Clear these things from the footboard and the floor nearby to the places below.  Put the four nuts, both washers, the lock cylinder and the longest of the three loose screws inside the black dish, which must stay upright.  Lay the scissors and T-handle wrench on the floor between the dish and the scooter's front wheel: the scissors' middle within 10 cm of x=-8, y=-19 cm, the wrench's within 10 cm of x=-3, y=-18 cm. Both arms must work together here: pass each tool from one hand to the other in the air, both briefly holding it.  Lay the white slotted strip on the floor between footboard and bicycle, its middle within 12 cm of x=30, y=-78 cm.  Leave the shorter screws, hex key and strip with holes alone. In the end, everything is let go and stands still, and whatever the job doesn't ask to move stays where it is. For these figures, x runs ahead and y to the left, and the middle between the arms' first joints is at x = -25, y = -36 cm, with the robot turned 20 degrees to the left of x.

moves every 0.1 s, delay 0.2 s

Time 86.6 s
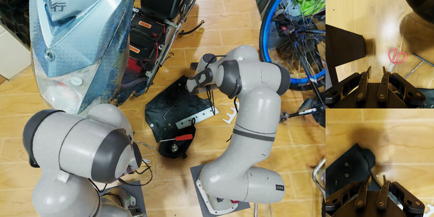C572 R557798379500600500600500505038e570638316 L462774254505594467486533593040e458602262

R500506501
R500506501
R501506501
R501505500501501500500
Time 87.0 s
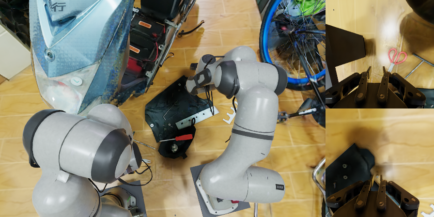C572 R556800379500600500600500502024e569640317 L462774254505594467486533593040e458602262

R501506501
R500506501
R500500500
hold
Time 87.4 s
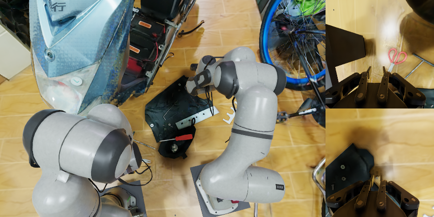C572 R557801379500600500600500501024e569641318 L462774254505594467486533593040e458602262

R500499499
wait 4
R500500500500500500476
R500500501500500500476
R500500501500500500479
R500500501500500500488
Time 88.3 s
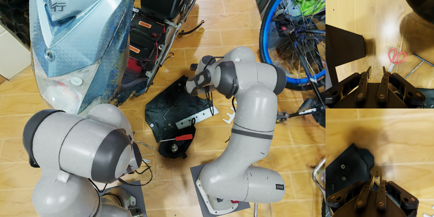C572 R557801379500600500600500501017e569641317 L462774254505594467486533593040e458602262

R500500500500500500494
R500500500500500500494
R499483496500500500494
R497466492
R491459475
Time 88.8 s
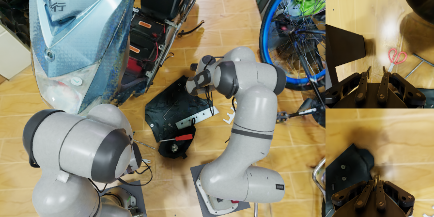C572 R557801379500600501600500501006e568639317 L462774254505594467486533593040e458602262

R486466461498500500494
R485481458
R487485467
R490487471
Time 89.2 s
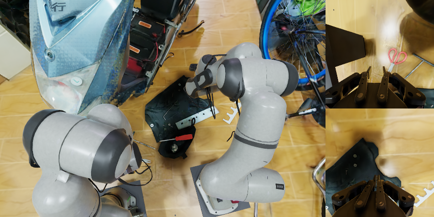C572 R553787368500600499600500501006e567625311 L462774254505594467486533593040e458602262

R490487469
R489486468499501500494
R489486468
R488488469
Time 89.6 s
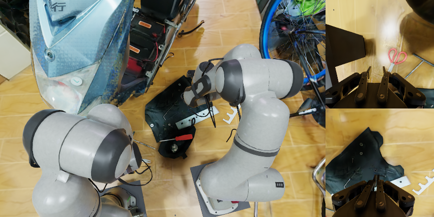C572 R548781355500600499600500501006e563617305 L462774254505594467486533593040e458602262

R488491468
R488493467
R489494468
R488496467
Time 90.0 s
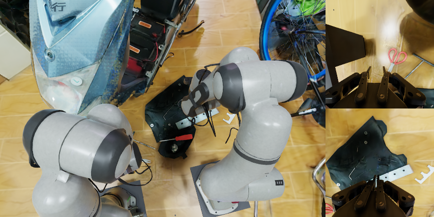C572 R543777342500600498600500501006e559610300 L462774254505594467486533593040e458602262

R488498467499500500494
R488499467
R489498468
R489499467
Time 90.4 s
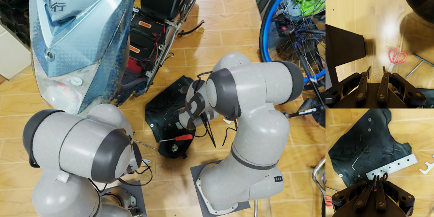C572 R538776328500600497600500501006e554607296 L462774254505594467486533593040e458602262

R488499466
R488499467
R489499467499500500494
R488499467
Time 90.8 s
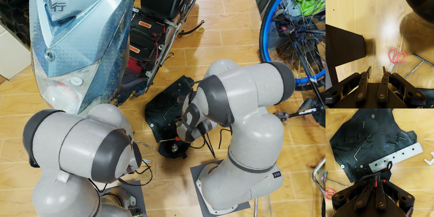C572 R534776314500600497600500501006e547606293 L462774254505594467486533593040e458602262

R488499468
R488499470
R488500469
R488502469
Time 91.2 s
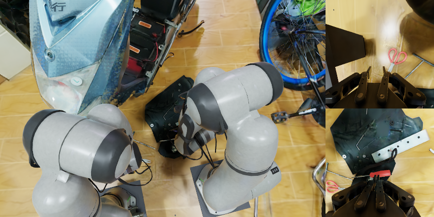C572 R529775300501600495600499501006e541605290 L462774254505594467486533593040e458602262

R490502475
R490511478499501500494
R491519479
R492518482
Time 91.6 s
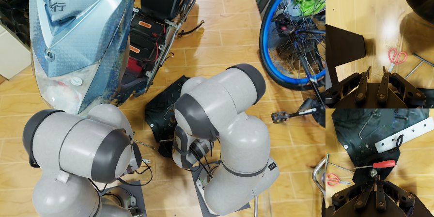C572 R525776289501600495600499501006e533608288 L462774254505594467486533593040e458602262

R494522492
R496524499
R498528500
R499516500
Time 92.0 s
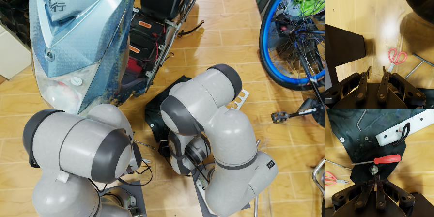C572 R523784283501600495600499500006e525617292 L462774254505594467486533593040e458602262

R499510501
R499510501
R499515500
R499512502
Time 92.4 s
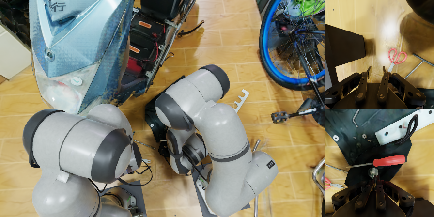C572 R523791283501600494600499500006e521626297 L462774254505594467486533593040e458602262

R499508501
R499507501
R499508500
R499508500
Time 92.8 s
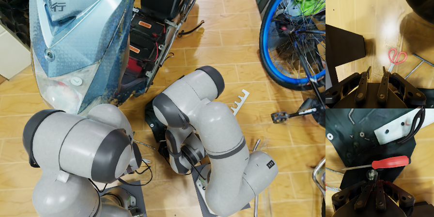C572 R523796284501600494600499500006e520631300 L462774254505594467486533593040e458602262

R499507500
R499504500
hold
hold
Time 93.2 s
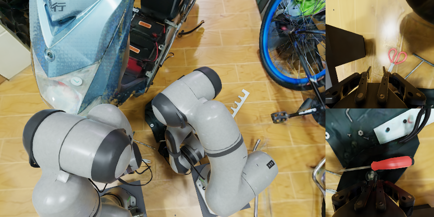C572 R523798284501600494600499500006e519634301 L462774254505594467486533593040e458602262

hold
R499500500500500500532
R499500500500500500532
R500481500500500500531
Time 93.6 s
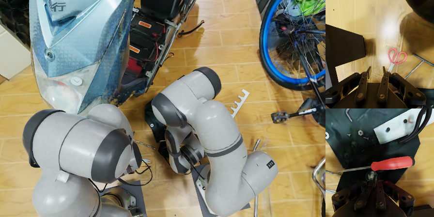C572 R523799284501600495600499500007e519634301 L462774254505594467486533593040e458602262

R500463500500500500522
R502447503500500500513
R504447508500500500505
R508466521
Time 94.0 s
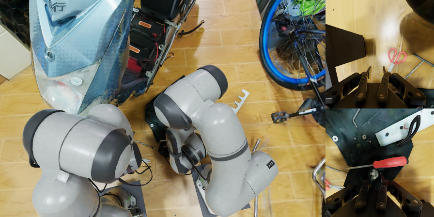C572 R522789284501600496600499500036e523624297 L462774254505594467486533593040e458602262

R511482528
R512493532
R511497532500499500500
R510498532
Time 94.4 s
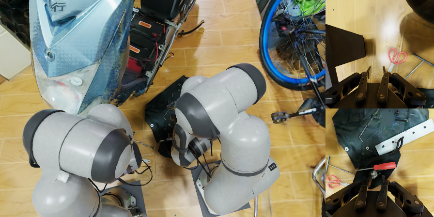C572 R526776294501600496600499500038e535607288 L462774254505594467486533593040e458602262

R511501533
R508501520
R508503520500499500500
R507505524
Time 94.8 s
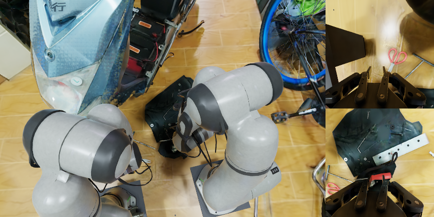C572 R530775307501600497600499501038e542605291 L462774254505594467486533593040e458602262

R511507536
R510505522
R507507519500499500500
R505510522
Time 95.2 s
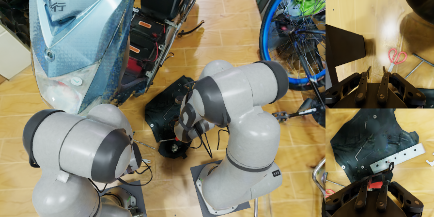C572 R533777318501600497600499501038e546607294 L462774254505594467486533593040e458602262

R510514534501499500500
R509510521
R507508518
R506510523
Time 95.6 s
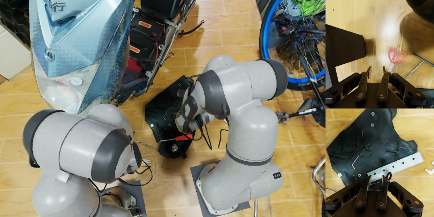C572 R536781328501600498600499502038e549612299 L462774254505594467486533593040e458602262

R511515534501499500500
R508511521
R506509517
R506509523
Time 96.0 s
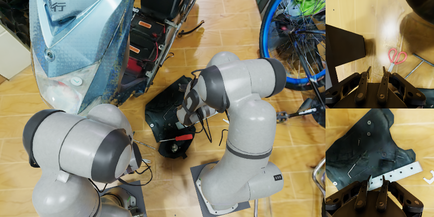C572 R539785338501600499600499503038e552617304 L462774254505594467486533593040e458602262

R510514531
R508512520
R504508513
R503507512
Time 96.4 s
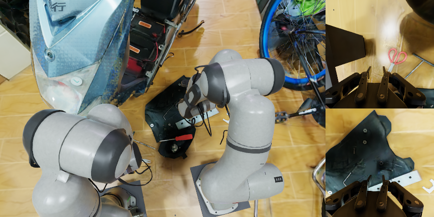C572 R542790347501600500600499503038e554622308 L462774254505594467486533593040e458602262

R505509515500499500500
R505508512
R503505508
R502503507
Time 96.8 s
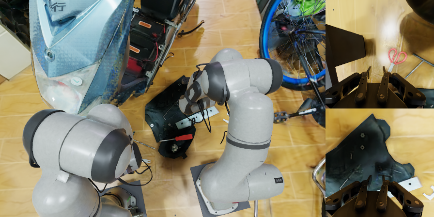C572 R544793352501600500600499504038e556626311 L462774254505594467486533593040e458602262

R502504507
R503505507
R503504506
R503504506
